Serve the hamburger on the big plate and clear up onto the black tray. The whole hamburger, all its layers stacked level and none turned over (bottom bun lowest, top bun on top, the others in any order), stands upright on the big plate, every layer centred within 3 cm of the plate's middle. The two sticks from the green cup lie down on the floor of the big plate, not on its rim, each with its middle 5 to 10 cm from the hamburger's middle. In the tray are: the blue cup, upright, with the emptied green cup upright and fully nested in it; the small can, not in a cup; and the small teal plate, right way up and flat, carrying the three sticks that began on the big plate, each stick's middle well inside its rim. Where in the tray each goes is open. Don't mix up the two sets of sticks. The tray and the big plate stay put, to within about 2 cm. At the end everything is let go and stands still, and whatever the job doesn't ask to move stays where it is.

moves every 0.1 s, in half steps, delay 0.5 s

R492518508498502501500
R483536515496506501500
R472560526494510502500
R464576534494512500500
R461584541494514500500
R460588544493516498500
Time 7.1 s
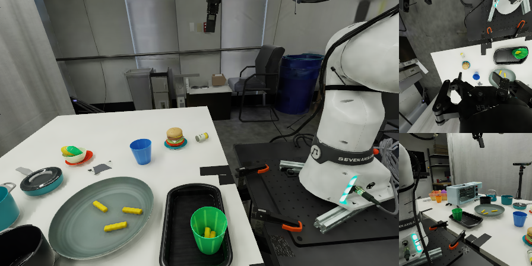C529 R505503397491597523492522403087e626445347

R458588546493516498500
R459586548494518500500
R469564537496514499500
R469566537496514499500
R467568538494514500500
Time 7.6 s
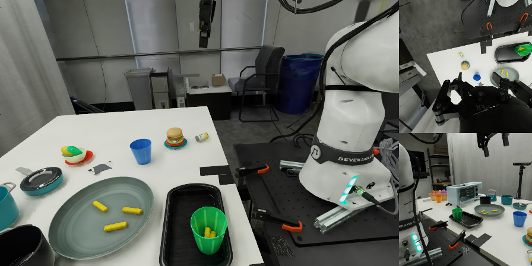C529 R501514400491598519488518402087e620442349

R461576541492516500500
R467562533494514500500
R466566536494514500500
R460566537494516500500
R455572543492516500500
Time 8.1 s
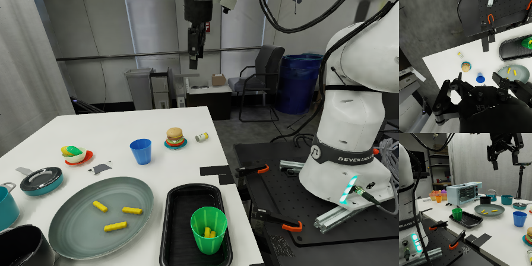C529 R495528406493598517480515403087e608436353

R463558539494514500500
R459562542493514498500
R455566541493514498500
R450574544494514500500
R456560538496510499500
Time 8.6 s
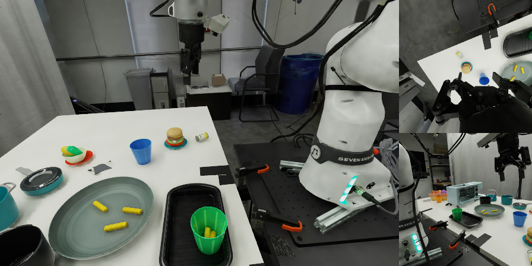C529 R490541411494599513474511404087e595433356

R456566538495510497500
R453568539495510497500
R450576544493510498500
R457562540496508499500
R457568542495508497500
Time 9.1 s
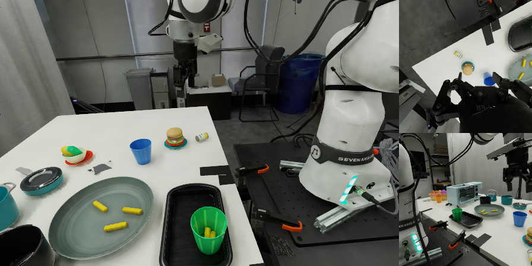C529 R484553417496599510465508407087e580433360

R455570543496508499500
R452578546496510499500
R459564542498508499500
R463566541497508497500
R465564538496508499500
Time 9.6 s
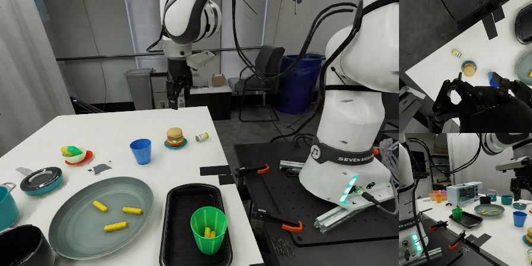C529 R479566422497600506458505409087e563435363

R466560534496508499500
R469556531496506499500
R470548527496504501500
R474532519
R477526516497502503500
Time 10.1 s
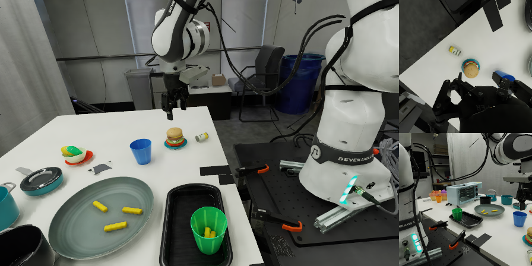C529 R474578426499600504452503412087e548441366

R480522511
R482520511
R484520510497502503500
R486522510
R486522510
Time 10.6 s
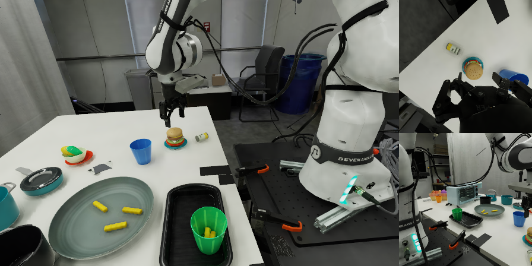C529 R471587430501600502449502414087e539447369

R486520510
R486514508
R486508508
R486504508
R486502508
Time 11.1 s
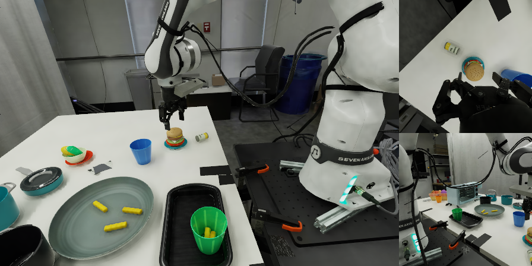C529 R470590430501600501447502415087e536449370

R489502507
R493502506
R496502501
hold
hold
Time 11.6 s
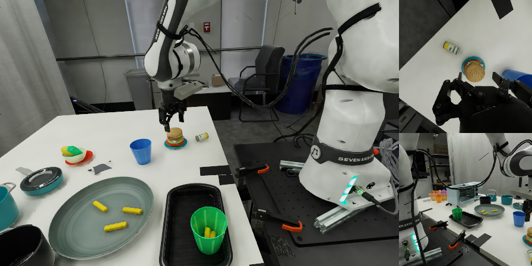C529 R470592431501600501447501415087e535450371

hold
hold
hold
R502514501
R503528503
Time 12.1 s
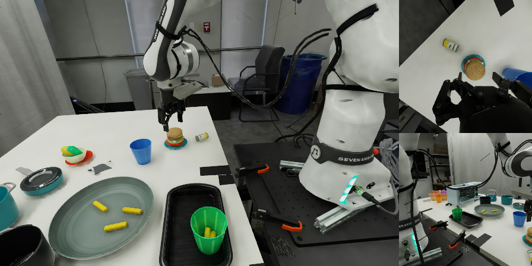C529 R468593432500600500448500415087e534451372

R503546503
R503558503
R501560504
R499556504
R497540505
R495532505
R495524505
R495520503
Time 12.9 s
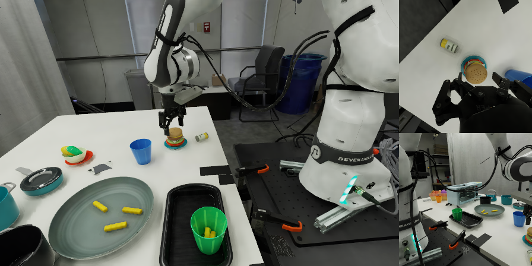C529 R469598431500600500447500415087e532453373

R497514503
R497516503
R497516503
R499518502
R499518502
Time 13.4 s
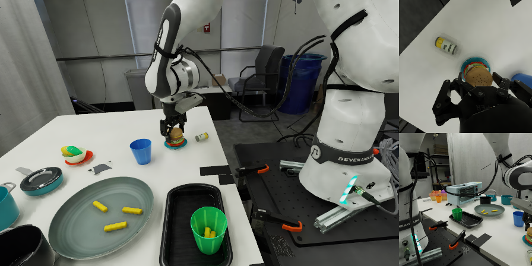C529 R469606431500600500447500415087e528457375

R499512502
R497508503
R497502503
R497500503
hold
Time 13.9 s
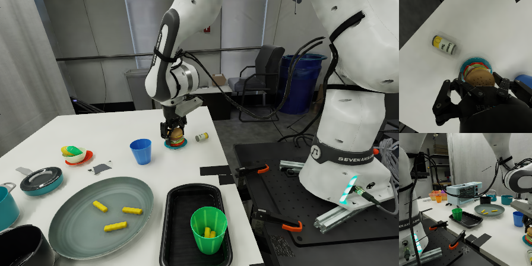C529 R469609431500600500447500415087e526459376

hold
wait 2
R500500500500500500484
R500500500500500500484
R500500500500500500487
R502502499500500500493
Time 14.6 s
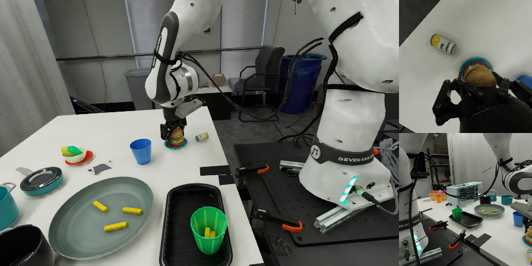C529 R469610432500600500447500415087e526460376

R502502499500500500493
R502502499500500500493
hold
hold
hold
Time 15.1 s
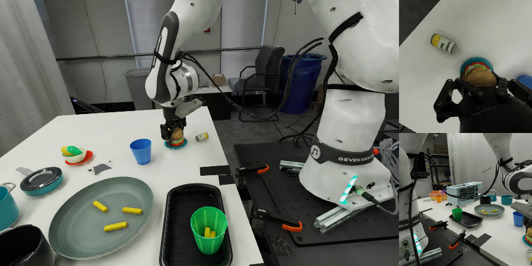C529 R469610432500600500448500415079e526460376

hold
R502486499
R502470499
R521452486
R540432471
R566436453
R587444440
R589456437
R594470434
R594478434
R587482440
R582490441
R574494443
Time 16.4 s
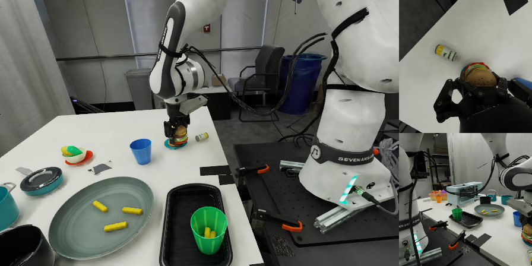C529 R474605428499600499447499415079e531455374

R563496448
R548494454
R534498466
R524502475
R518504483
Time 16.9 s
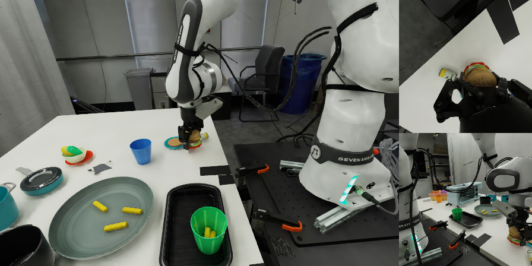C529 R489606418500600500447500415079e536449371

R515506488
R513506493
R509510494
R507512496
R505514497
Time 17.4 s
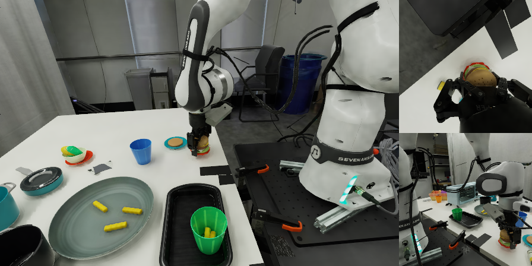C529 R496609412500600501448501415079e537448371

R505510497
R502506499
hold
hold
hold
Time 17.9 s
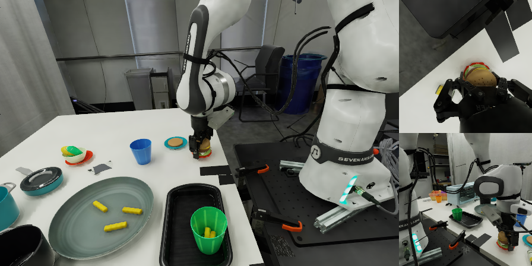C529 R497612411500600500448500415079e536449372

hold
hold
R500498500500500500514
R500498500500500500508
R500498500500500500508
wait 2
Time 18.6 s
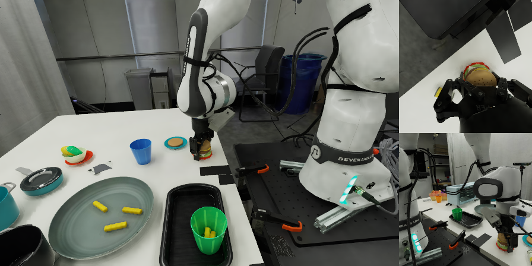C529 R498613411500600500448500415079e536450373

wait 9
R500480500
R500460500
R502430499
R504406493
R497394495
R490390494
R472418510
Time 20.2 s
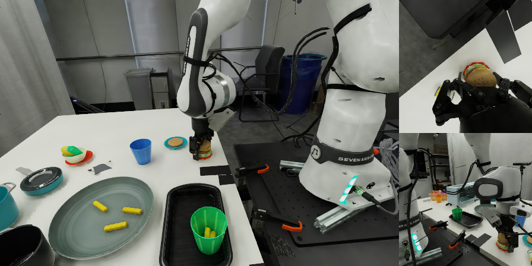C529 R497613411499600501448500415087e537449372

R457448524
R444476538498504494500
R435502550498504492490
R429518558500502492490
R428530563500502492492
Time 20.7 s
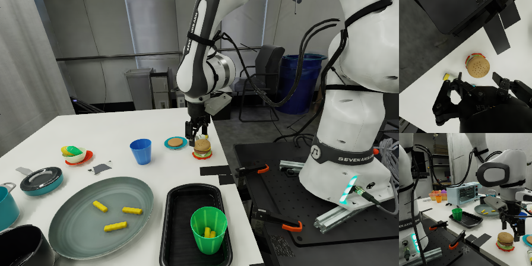C529 R494598415498600502449500414087e545443367

R431542560500504492500
R439548549498504492500
R446548537497502495500
R456544528497502495500
R464538522497500495500
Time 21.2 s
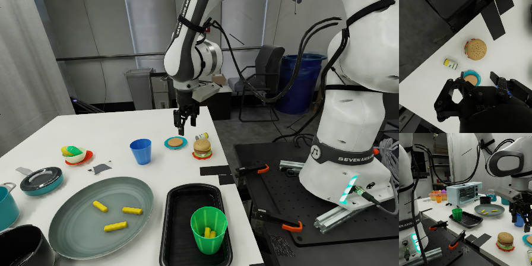C529 R482591421497600501448499414077e545443367

R475528515
R482528509
R488528503
R492530500
R494532500
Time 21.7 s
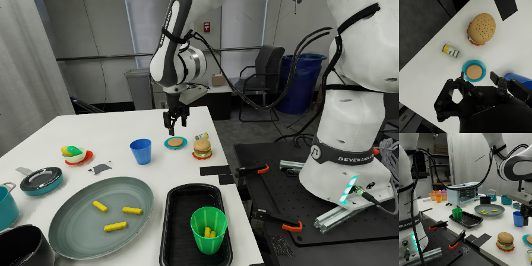C529 R473596430498600502447501415077e535450371

R492532500
R492530502
R492526502
R494520500
R494516500
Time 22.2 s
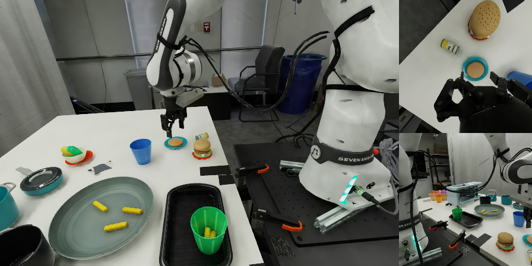C529 R470599432499600502447501415077e531453373

R494512500
R496512499
R496512499
R498512499
R498508501
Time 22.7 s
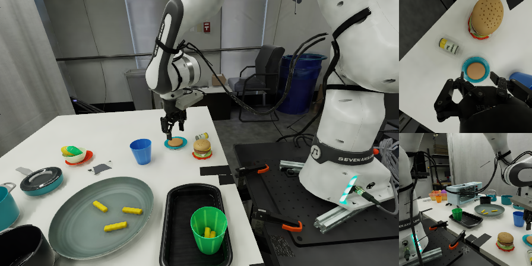C529 R470602432500600501447501415077e530455374

R498504501
hold
hold
hold
R501498498
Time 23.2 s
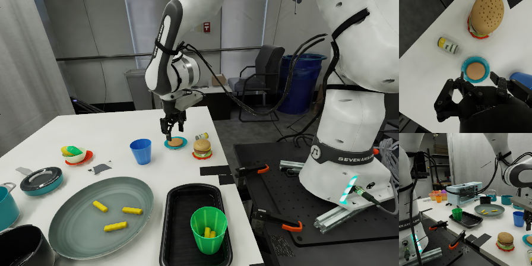C529 R469603432500600501447501415077e529456374

R503498497
R503498497
R501498498
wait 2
R499508498
R498516499
R498520499
R498526501
R497528505
R496526507
R494528510
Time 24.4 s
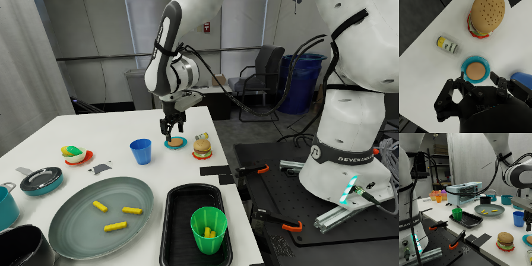C529 R469604432500600500447500415077e528457375

R492528510
R492526510
R492520510
R492514510
R492510510
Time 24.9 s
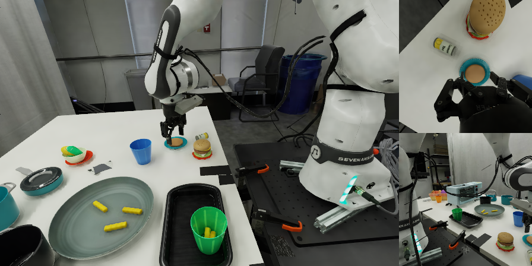C529 R469607430501600499447499415077e527458375

R492508510
R494508508
R497506505
R499504502
hold
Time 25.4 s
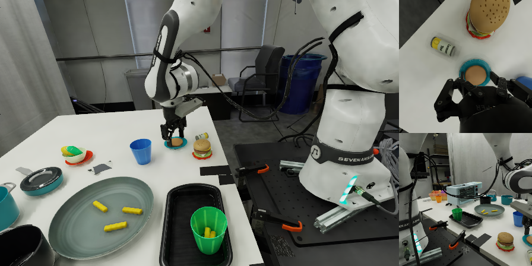C529 R469610431501600499447500415077e526460376

R500500500500500500477
R500498500500500500477
R500498500500500500480
R502498499500500500489
R501500498500500500491
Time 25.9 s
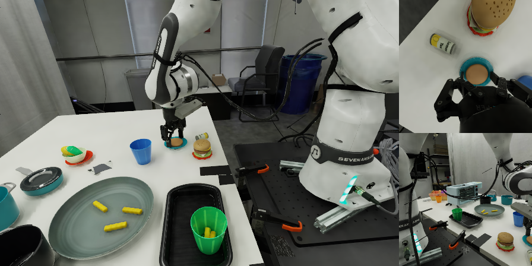C529 R469611432500600500448501415077e525461376

R501500498500500500491
R501500498500500500491
hold
hold
hold
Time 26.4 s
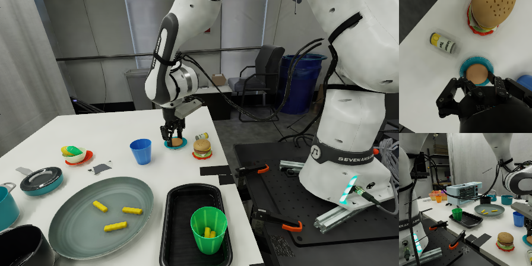C529 R468611432500600501448501415064e526460376

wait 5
R502480499
R502460499
R506440467
R512422437
R519434408
R527450391
R530470388
R530480426
R528492433
R527500437
R524502436
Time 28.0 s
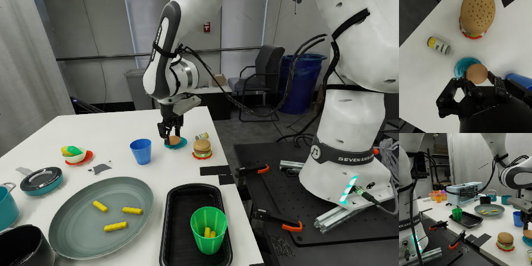C529 R467604425498600500448499414064e529456372

R519502439
R514506451
R509510464
R508512475
R506514482
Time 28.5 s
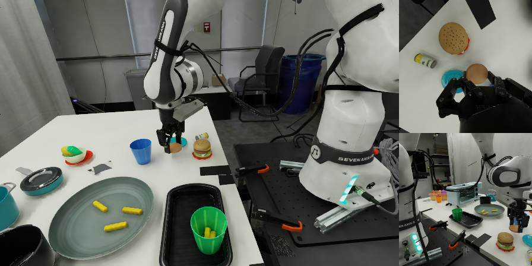C529 R470604409499600499448499414064e532451366

R505516486
R502512491
R501514496
R499516498
R498518499
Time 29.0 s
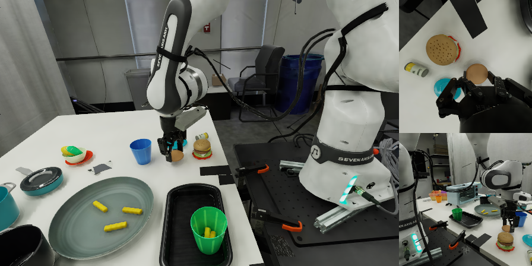C529 R472607401500600500449500414064e531451363

R498520499
R496514501
R497510503
R495504503
R493502504
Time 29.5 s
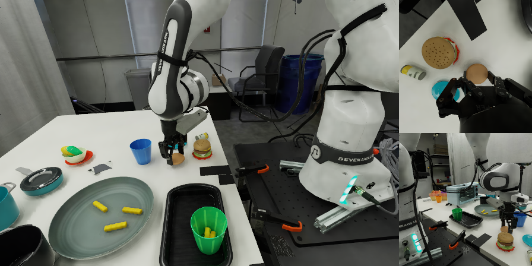C529 R473609399500600500449500414064e530452363

R493500504
R492500502
R492500502500504500514
R494502502500504500512
R496502501500502500512
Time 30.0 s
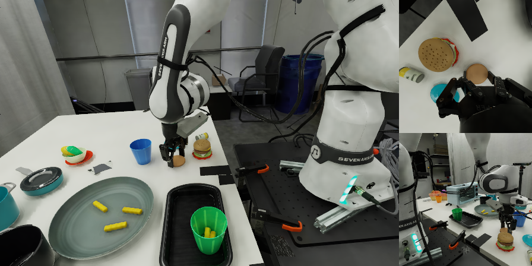C529 R473611399500600501449501414064e529453363

hold
hold
hold
hold
hold
hold
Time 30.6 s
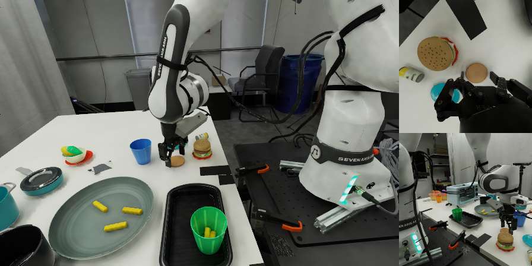C529 R472611399500600501447500415076e529453364

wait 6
R500480500496498499500
R501462502494496500500
R500446523482488501500
R501434543470480504500
R502436570462476506500
R501444589459474509500
R500462570467478509500
R494476564469478508460
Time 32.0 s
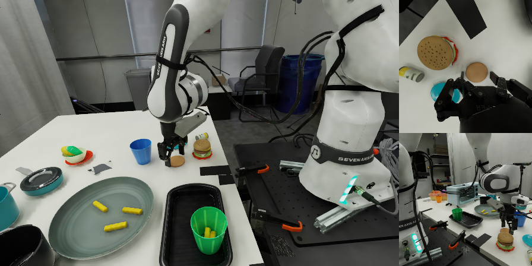C529 R472610400500600500447500415076e529453365

R489488559469476508460
R485496552471478508460
R482500565470478510460
R483502577468478511460
R484504571470480510466
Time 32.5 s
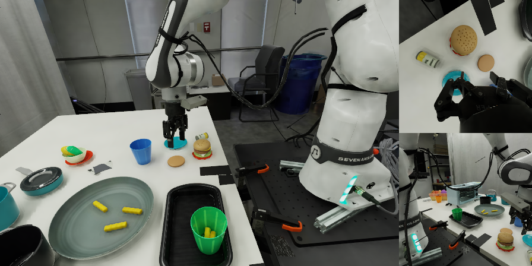C529 R473601414498598480458481411075e536451377

R481506577468480513475
R481508575467480515485
R480508565471482514494
R479514559471484514500
R478518551473484513500
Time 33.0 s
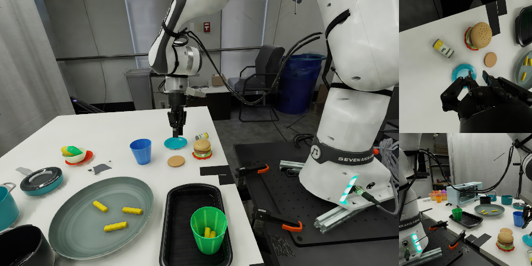C529 R473598426497593463470464412032e537456387

R478520541474484513500
R479520537478486512500
R480516526484490508500
R481518515487492507500
R483518507489492507500
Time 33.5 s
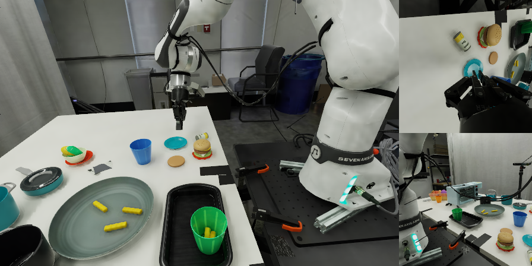C529 R473598440495585447481447417013e536468400

R484518502489492507500
R488518501489492505500
R488518503491494504500
R490518503491494504500
R490512503493494504500
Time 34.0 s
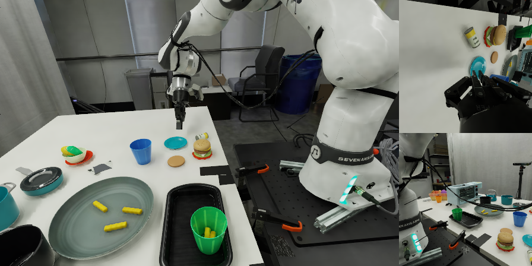C529 R472601446494578438488438422013e535479409

R492506500495496503500
R491502498497496503500
R493498496
R492498494
R494498493
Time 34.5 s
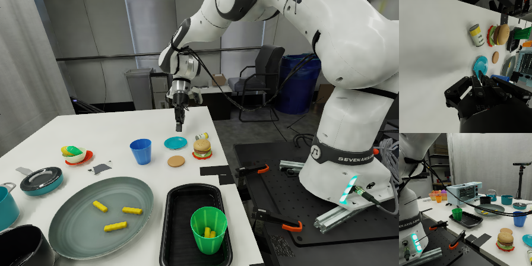C529 R471604446494576435490435425013e535484411

R495500495
R495502497
R498504499
hold
hold
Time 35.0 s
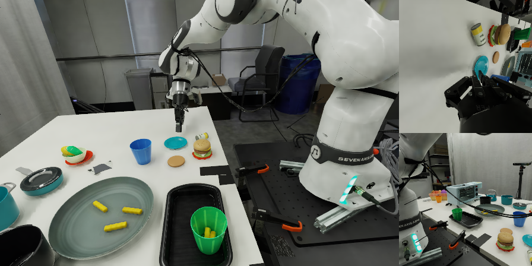C529 R471604447494575434492434425013e535486412

hold
hold
hold
hold
hold
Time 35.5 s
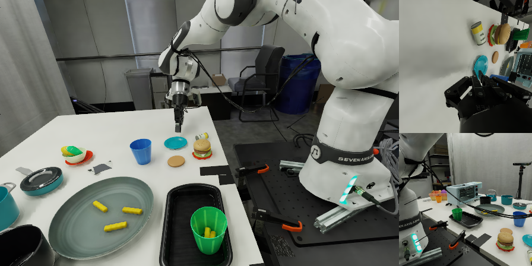C529 R470605446494574433493433426013e535487413

hold
R502512499
R499524496
R499528496
R497530497
R496528501
R495524503
R495520503
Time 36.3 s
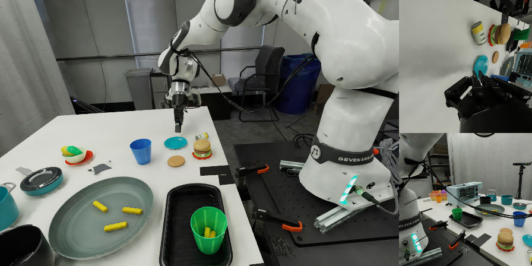C529 R470605446494574433493433426013e534487412

R492516502
R494514500
R493512496
R494510493
R496510491
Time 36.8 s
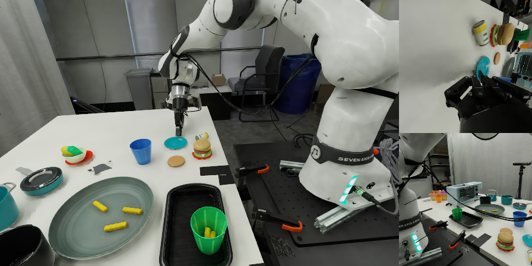C529 R471608445495573432492432427013e534489413

R497508488
R499508488
R501508487
R501508487
R501508487
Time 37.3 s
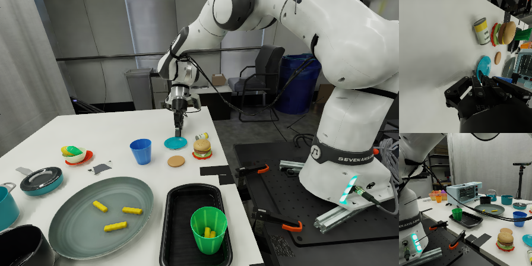C529 R470609444495573432493432427013e533490413

R503508487
R502508485
R502506485
R502506485
R503506487
R503506487
R503506489
R503506489502500501487
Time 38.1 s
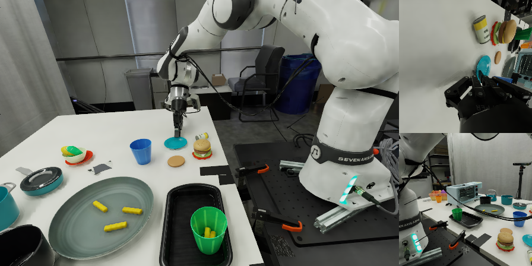C529 R469610443495574433493432427013e533489412

R504506491502500501487
R506506490502500501490
R504504493500502500494
R504504493500502500494
R504504493500500500494
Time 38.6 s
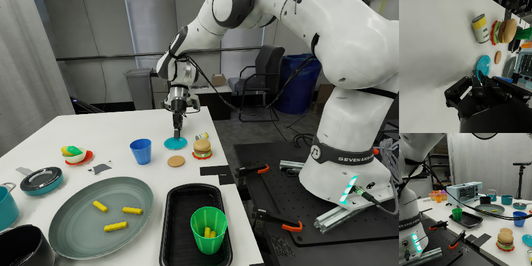C529 R469610442495574433493433426011e533488412

R503504495
R503504495
R503504497
R504504499
R504504501
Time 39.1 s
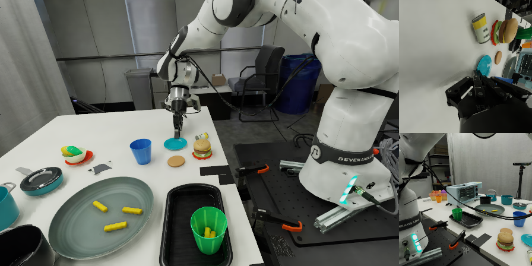C529 R469610441494574433493433426006e533488411

R502504501
R502504501
R502504501
R502504501
R503502503
